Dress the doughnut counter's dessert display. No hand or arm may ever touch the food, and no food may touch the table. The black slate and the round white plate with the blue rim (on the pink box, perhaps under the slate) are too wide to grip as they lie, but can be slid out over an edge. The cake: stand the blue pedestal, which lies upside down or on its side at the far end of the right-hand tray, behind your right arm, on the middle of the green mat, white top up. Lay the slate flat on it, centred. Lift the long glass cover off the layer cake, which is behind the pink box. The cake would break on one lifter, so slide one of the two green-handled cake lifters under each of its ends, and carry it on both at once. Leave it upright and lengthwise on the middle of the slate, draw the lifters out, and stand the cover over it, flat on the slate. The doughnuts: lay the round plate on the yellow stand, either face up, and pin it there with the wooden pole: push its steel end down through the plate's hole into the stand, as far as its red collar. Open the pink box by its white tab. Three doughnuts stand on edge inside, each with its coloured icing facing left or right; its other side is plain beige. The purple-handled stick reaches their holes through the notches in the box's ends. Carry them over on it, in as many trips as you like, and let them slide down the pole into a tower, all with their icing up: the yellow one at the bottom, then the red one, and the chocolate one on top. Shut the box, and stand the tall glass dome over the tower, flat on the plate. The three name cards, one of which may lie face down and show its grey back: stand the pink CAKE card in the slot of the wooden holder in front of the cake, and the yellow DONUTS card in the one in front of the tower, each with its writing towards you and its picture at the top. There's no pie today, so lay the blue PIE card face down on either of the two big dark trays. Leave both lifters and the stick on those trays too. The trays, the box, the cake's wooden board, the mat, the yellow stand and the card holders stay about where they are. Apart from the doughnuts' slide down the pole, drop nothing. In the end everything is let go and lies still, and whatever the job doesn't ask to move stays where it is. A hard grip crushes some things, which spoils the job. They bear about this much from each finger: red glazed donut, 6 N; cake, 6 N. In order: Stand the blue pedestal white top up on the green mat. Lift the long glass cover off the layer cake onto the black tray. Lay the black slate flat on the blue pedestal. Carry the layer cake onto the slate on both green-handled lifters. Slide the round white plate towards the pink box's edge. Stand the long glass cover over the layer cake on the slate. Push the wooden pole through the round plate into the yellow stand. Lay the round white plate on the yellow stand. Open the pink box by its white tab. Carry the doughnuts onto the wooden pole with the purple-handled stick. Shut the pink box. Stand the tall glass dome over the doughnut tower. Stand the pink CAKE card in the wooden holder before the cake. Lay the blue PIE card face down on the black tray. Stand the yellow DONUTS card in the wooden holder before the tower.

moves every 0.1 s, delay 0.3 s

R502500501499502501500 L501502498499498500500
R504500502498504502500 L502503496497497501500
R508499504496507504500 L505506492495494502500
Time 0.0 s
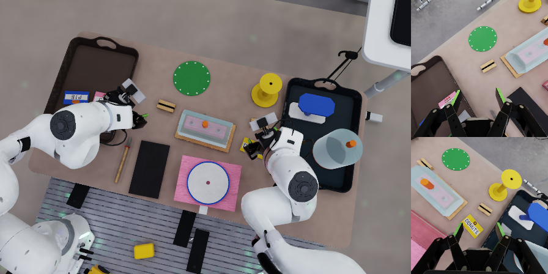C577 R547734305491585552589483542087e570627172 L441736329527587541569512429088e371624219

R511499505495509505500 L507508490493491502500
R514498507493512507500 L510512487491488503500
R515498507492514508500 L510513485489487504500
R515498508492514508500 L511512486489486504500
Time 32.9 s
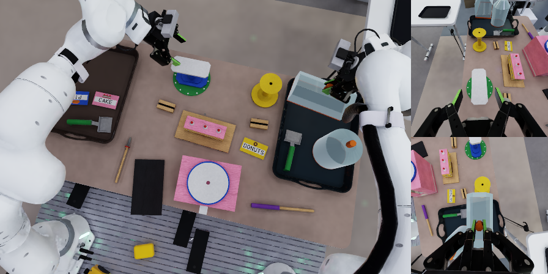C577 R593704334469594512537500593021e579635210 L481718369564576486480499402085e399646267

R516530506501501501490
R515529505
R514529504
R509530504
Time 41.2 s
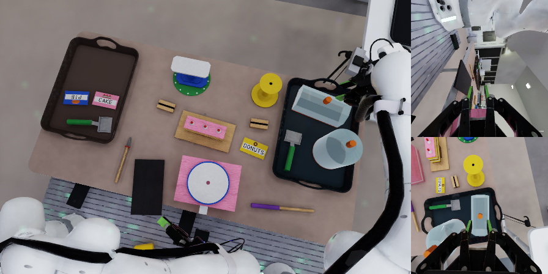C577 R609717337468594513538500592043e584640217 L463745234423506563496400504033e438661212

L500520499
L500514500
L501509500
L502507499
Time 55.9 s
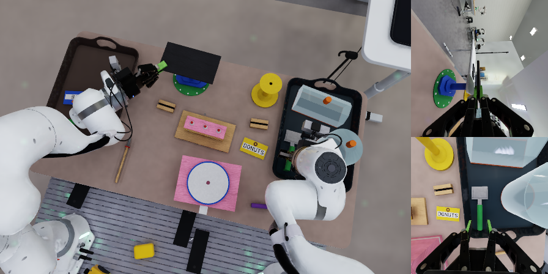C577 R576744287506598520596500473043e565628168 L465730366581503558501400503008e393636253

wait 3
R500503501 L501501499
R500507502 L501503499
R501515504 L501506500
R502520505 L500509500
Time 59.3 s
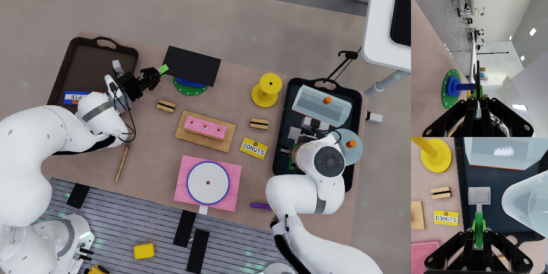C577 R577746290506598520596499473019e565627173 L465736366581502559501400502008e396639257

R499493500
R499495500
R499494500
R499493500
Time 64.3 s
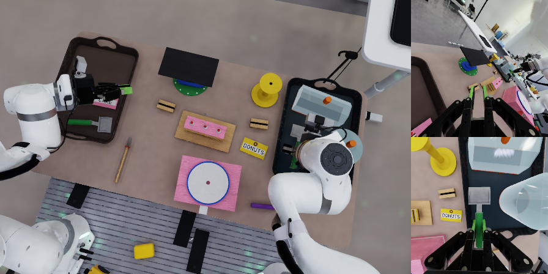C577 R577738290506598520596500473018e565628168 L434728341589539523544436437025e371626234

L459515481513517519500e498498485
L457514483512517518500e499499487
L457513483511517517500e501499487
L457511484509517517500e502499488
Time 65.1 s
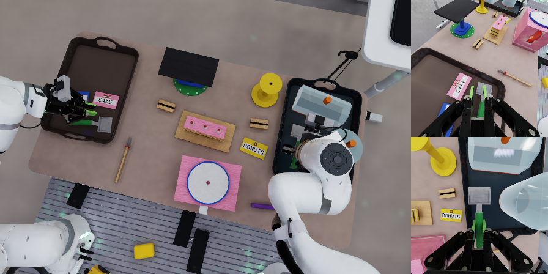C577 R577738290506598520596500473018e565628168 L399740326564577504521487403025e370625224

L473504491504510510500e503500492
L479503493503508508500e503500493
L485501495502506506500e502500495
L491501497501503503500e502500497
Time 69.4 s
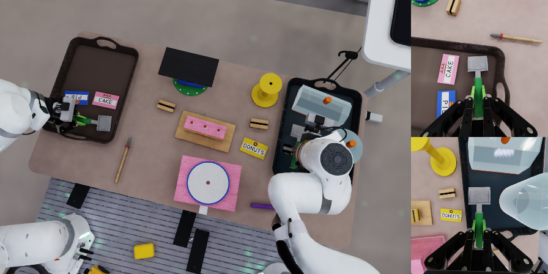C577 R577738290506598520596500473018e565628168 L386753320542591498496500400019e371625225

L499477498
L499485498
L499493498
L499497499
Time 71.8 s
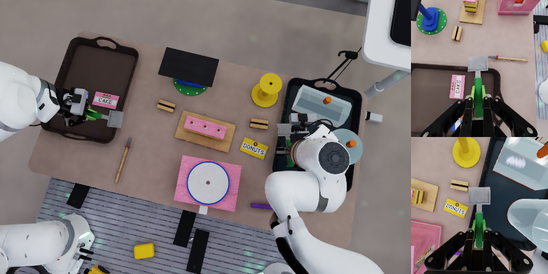C577 R570740292500598520600499507018e568627171 L403739322542591495489499401019e374625218

R487502505500483500490 L532505506500503499490
R488502504500482500490 L533505506500503500490
R489503504499482501490 L534505506500503500490
R487503504499482501490 L533505506500503500490
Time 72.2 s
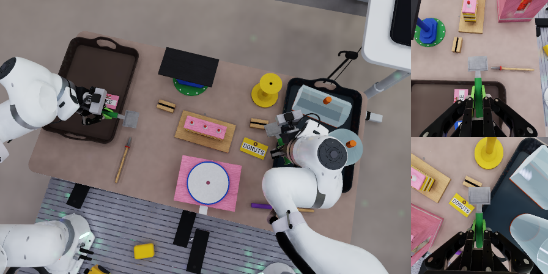C577 R565741294494598519594499533018e569627174 L416741323541591493484499401019e375625223

R487503505500482501490 L533505505500503500490
R488502504500483500490 L534504504500503500490
R488502504499483500490 L533505504500503500490
R488502505499482500490 L531505505500503500490
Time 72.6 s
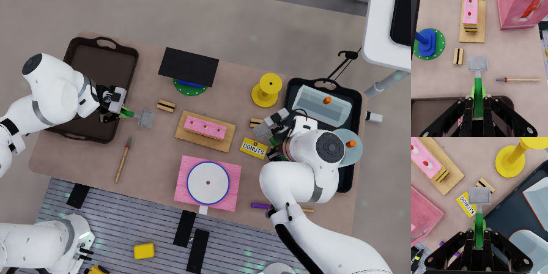C577 R560743296489598517582499558018e570627177 L430743325541591491479499402019e377625229

R488503505500482501490 L531506505500503500490
R488503504500482501490 L527510504
R487502504500482501490 L522515503500502500490
R488502505499483500490 L513519502
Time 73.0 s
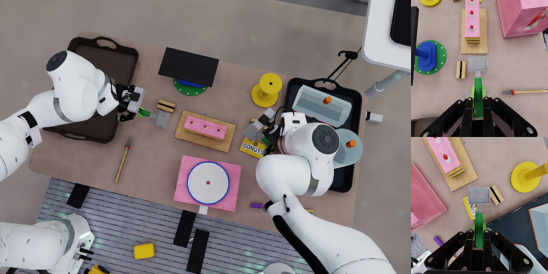C577 R555744298486598513564499577018e571627182 L444744326540591488474499403019e379627236

R489504504499483500490 L508519503
R490508503500486500490 L503515502
R492511503500490501490 L501511501
R496509502500494501490 L501505500
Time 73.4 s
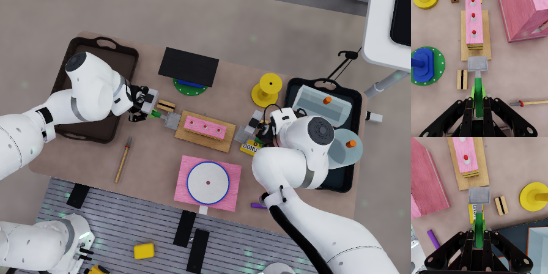C577 R550745299483598508541499591018e570628187 L452750327540591487472499404019e381629243

R498507502500497500490 L502503500
R499506501 L502501501
R498508500500498500490
R499508500
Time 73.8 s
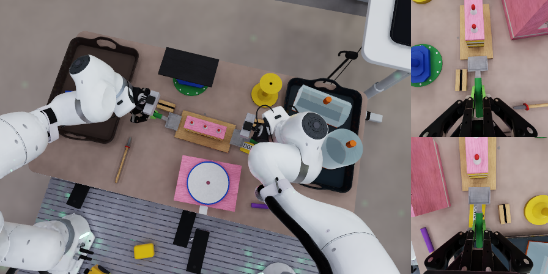C577 R548750300481598506529500596018e569629191 L452754327540591487472499404019e382630245

R499505500
R499505500
R499506500
R499506501
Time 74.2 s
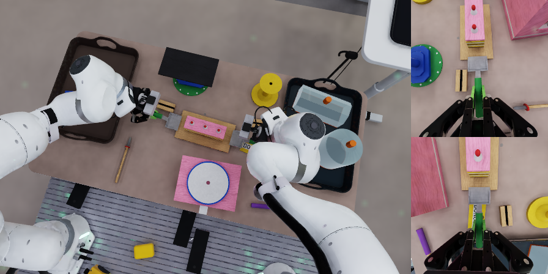C577 R547753300481598505528500596018e569629193 L452754327540591487472499404019e382630245

R499502500
hold
hold
hold
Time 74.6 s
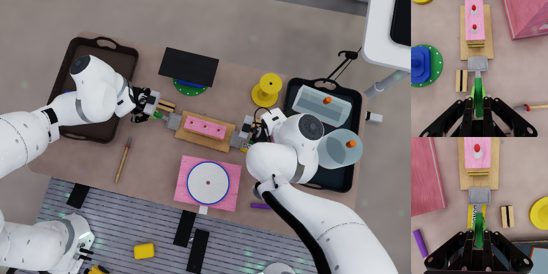C577 R547755300481598505528500596018e569629195 L452754327540591487472499404019e382630246

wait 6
R499501501 L502501499
R497502502 L504501499
R493503504501500501490 L509502498501500501490
R490504506 L513502498
R485504507500500501490 L517502496
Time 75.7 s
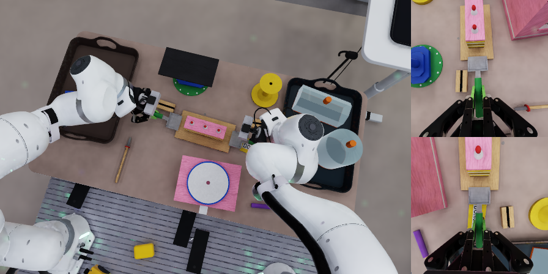C577 R547755300481598505527500596018e569629195 L453754327540591487472499404019e382630246

R483503507 L517501496
R483502507 L515501496
R487501505 L514500496
R489501505 L511500497
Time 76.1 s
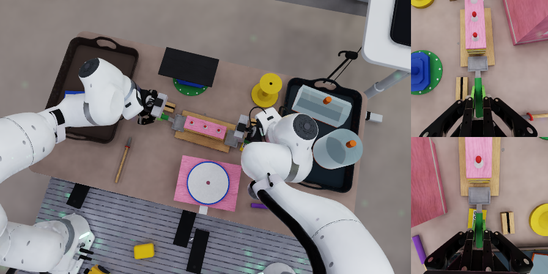C577 R542756302480598506527500596018e568630196 L459755326540591488472500404019e384631247

R494501504 L505500499
R495502504 L504500499
R496501504 L505500498
R493501504 L507500498
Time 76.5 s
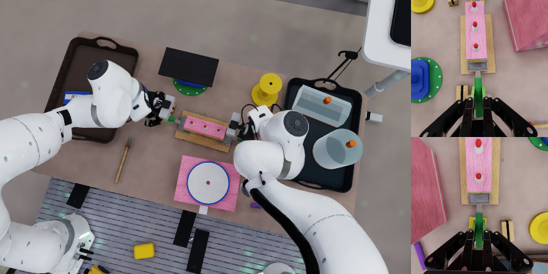C577 R537756303479598506527500596018e566631198 L464755324540591488472500404019e385631247

R494502503 L506500498
R495502503 L505500499
R495501504 L505500499
R497501503 L504500499
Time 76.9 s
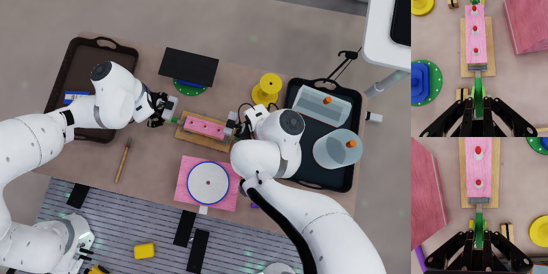C577 R534756304479598506527500596018e566631199 L466755323540591488472500404019e386631248

R499501502
R501501502
R501501502
R501501502
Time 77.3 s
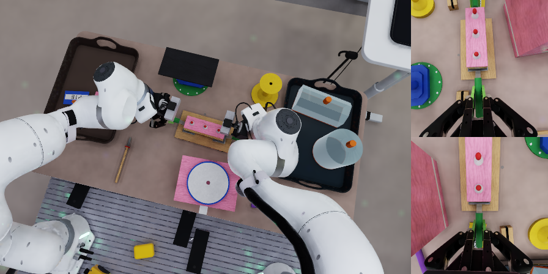C577 R532756304479598506527500596018e565631200 L468755323540591488472500404019e386632248

R501502501
hold
hold
hold
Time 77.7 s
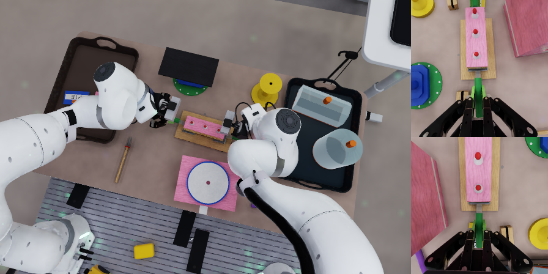C577 R532756305480598506527500596018e565631200 L468755323539591488472500404019e386632248

R500499500 L499499500
R500498500 L499498500
R500496500 L500496500
R500494499 L500494499
R500489499 L500490499
R500486498 L499487499
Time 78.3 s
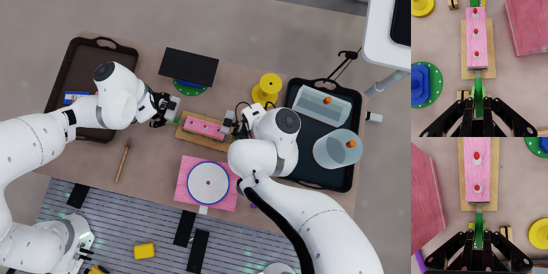C577 R532756305480598506527500596018e565631200 L468755323539591488472500404019e386631248

R500482499 L499483500
R500480500 L499481501
R499478505 L498478506
R498477508 L497477508
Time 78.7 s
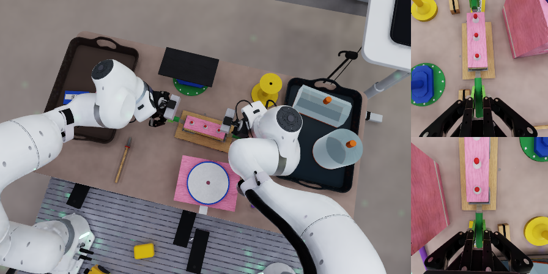C577 R532752305480598506527500596018e566631198 L468750323539591488472500404019e385630246

R497478513500499501490 L495477513
R496477515 L495477515
R495479521 L494478520
R493480525 L493480523
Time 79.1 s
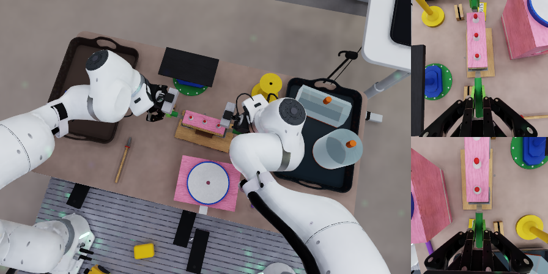C577 R531743308480598506527500596018e566630197 L467742326539591488472500404019e384629243

R492482527 L493482526
R493482527 L494482526500499501490
R493483527 L493483526
R492484528500499500490 L493485526
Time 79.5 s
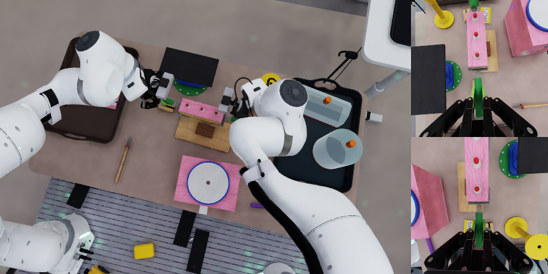C577 R529734317479598506527499596018e566631201 L464733335539591489472500404019e383630244

R492488529 L492489528
R491490530 L493491530
R491494531499499500490 L493494529
R490495532 L493496530499500500490
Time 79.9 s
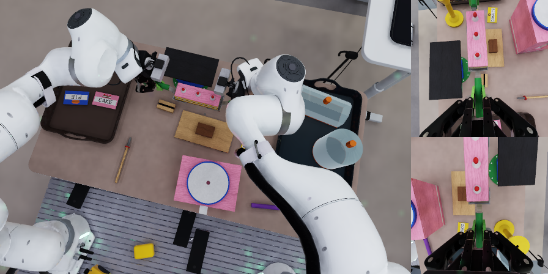C577 R526727329479598507526499597018e564635209 L461726346538592490474500404019e382632250

R490498532 L492499530
R491498531500499500490 L492499529499499499490
R494498518 L496499516
R495499515 L497500513
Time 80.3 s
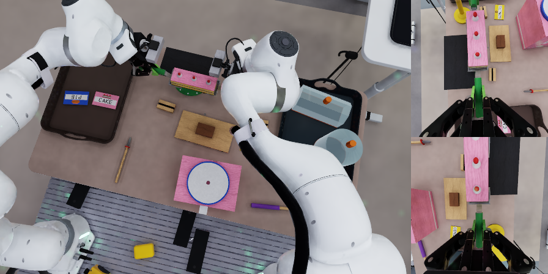C577 R523726342479598506525499597018e561641220 L457724359538592489474500403019e382636258

R495500515 L498501514
R494501517 L497502517
R495502514 L497503514
R496499510 L498501510
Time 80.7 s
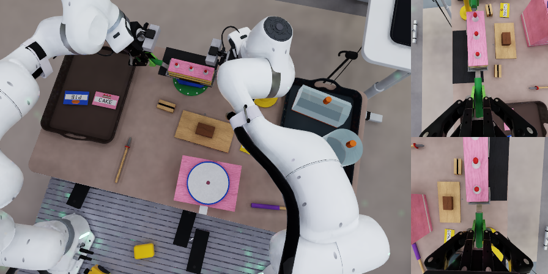C577 R520726350479598506525499597018e559648228 L455724366539591489475499403019e382639264

R496499509 L498500508
R497501507500499500490 L499501507
R497501507 L499501506
R497500506 L499502506
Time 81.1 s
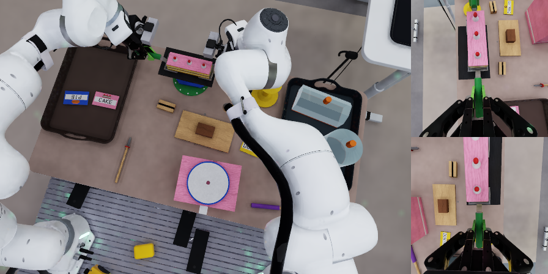C577 R519727356479598506525499597018e558653234 L453726372539591489475499403019e382643269

R497500506 L499502505
R498501504 L500502504
R498500503 L500501503
R498499501
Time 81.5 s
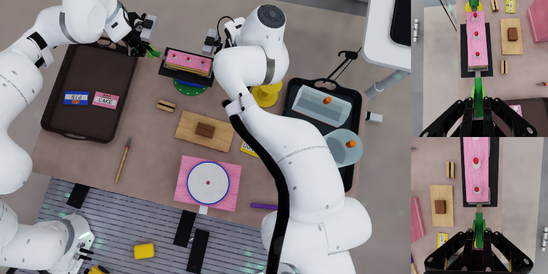C577 R518728359480598506524499597018e558656236 L452726374539591489475499403019e383644271

R498498501
R499498500
R499498500
hold
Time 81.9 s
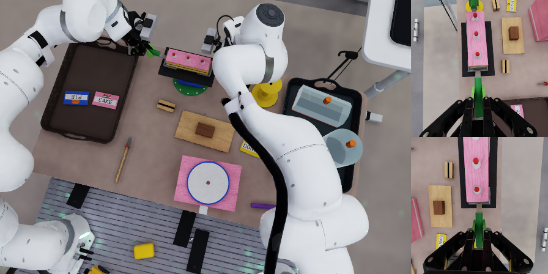C577 R518729360480598506524499597018e557658238 L452727376539591489475499403019e383645272

hold
hold
hold
hold
hold
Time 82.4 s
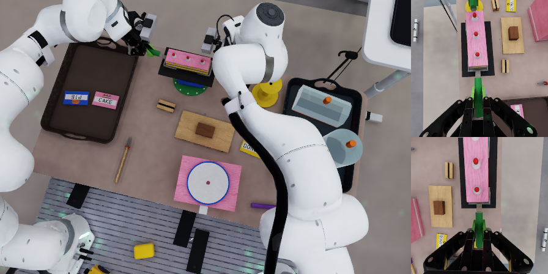C577 R517728360480598506524499597018e557658238 L452727376539591489475499403019e383645272

R500502500 L500501500501499501490
R500504500 L500503501
R499507501 L500506501501500503490
R499508502500500499490 L499507501501500504490
R499508501 L500506502501500504490
R500505501 L500504502
L499500501501500503490
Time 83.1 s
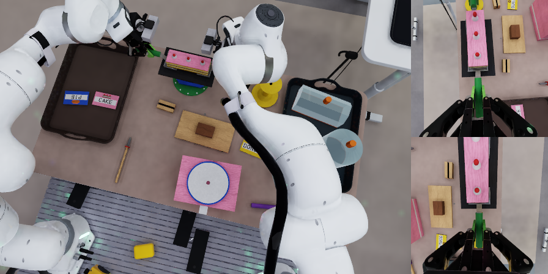C577 R517730360480598505524500597018e557658238 L452728376538592490475500403019e383645272

L498498501501500505490
L495496501502500507490
L492496502502499507490
L487498503501499505490
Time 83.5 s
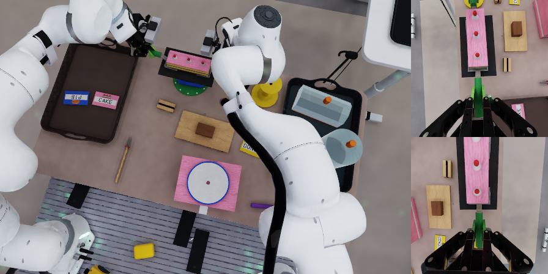C577 R517732360480598505524500597018e557659239 L453729376535593491475500403019e384646272

L485499504
L483501504
L483501504
L484500503
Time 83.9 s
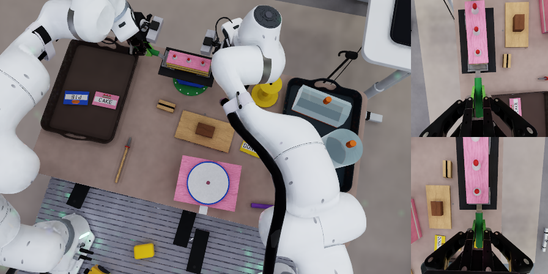C577 R517732361480598505524499597018e557659239 L450728377527596493475499403019e385646272

L484500503
L488500502
L491500501
R500499500499500498490 L496500499
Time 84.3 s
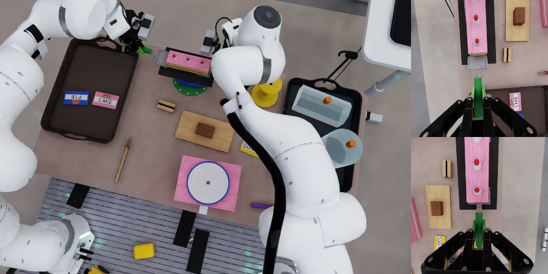C577 R517732361480598505524499597018e557659239 L443728379526596493475499403019e384646272

R500497500499500496490 L497500499
R501494500498500492490 L497501499
R502492500497500491490 L496501500
R507494499498500493490 L497500500
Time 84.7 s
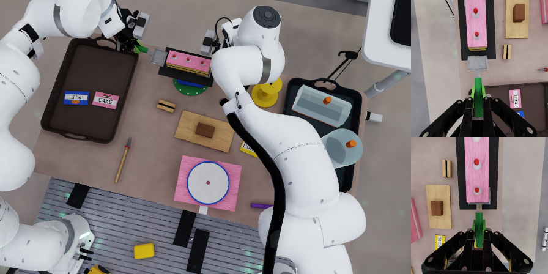C577 R517732360482598505524499597018e556660239 L440728380526596493475499403019e383645272

R511497499499500497490
R516499497
R516498496
R515498496
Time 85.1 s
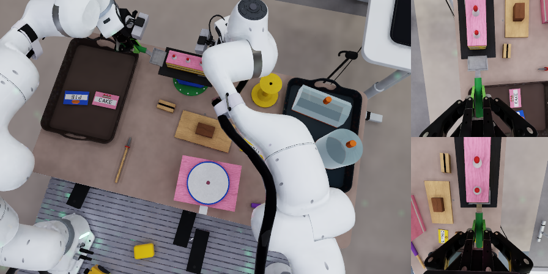C577 R518729360492600502524500597018e554663241 L439728380526596493475499403019e383645272

R514498496
R514497496 L498499500
R514495496 L498497500
R513487496 L494489501
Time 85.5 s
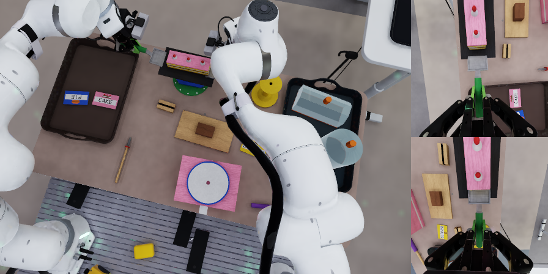C577 R525729358493600502524500597018e556659239 L439728380526596493475499403019e382645272

R512481496 L492482502
R509481497 L491481502
R506485498 L494487502
R502494500 L499496501
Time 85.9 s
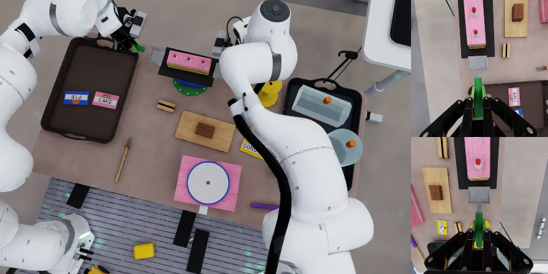C577 R531726357493600502524499597018e559656236 L438725380526596493475500403019e382645271

hold
hold
hold
hold
